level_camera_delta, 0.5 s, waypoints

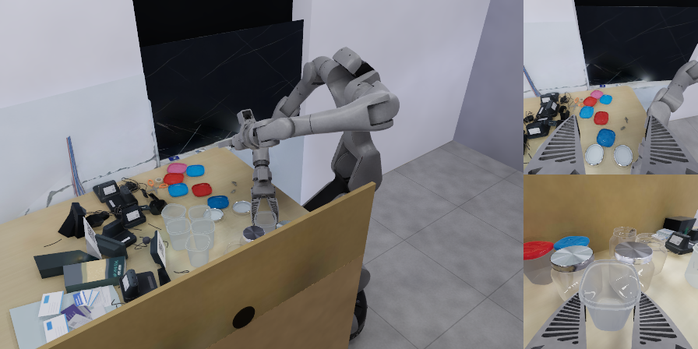R 14 1211 1430, 6 49 -87, -100 1 -6, 84. L -100 892 1523, -34 55 76, 91 0 41, 118. Camera 1294, 0 56 83, 100 0 0

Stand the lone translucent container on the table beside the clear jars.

R501509499500500500495 L500500500500500500501
